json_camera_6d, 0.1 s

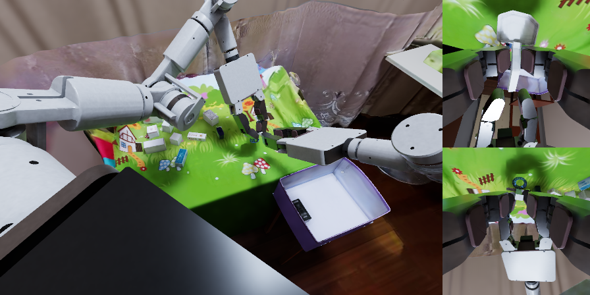R 171 -43 734, -44 -15 89, -88 28 -38, 40. L 140 -47 802, 35 86 37, 77 -49 40, 21. Base. Head 34 53. Camera 710, 0 -61 -79
{"right": {"position": [0.171, -0.043, 0.734], "rotation": [0.192, 0.947, 0.257, -0.880, 0.283, -0.383], "gripper": 0.040}, "left": {"position": [0.140, -0.047, 0.802], "rotation": [-0.523, -0.150, 0.839, 0.775, -0.493, 0.395], "gripper": 0.021}, "base": [0.000, 0.000, 0.000], "head": [0.601, 0.919]}

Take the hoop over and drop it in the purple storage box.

{"right": {"position": [0.164, -0.047, 0.751], "rotation": [0.186, 0.948, 0.258, -0.883, 0.276, -0.380], "gripper": 0.048}, "left": {"position": [0.140, -0.047, 0.802], "rotation": [-0.524, -0.150, 0.838, 0.774, -0.494, 0.396], "gripper": 0.021}, "base": [0.000, 0.000, 0.000], "head": [0.600, 0.918]}
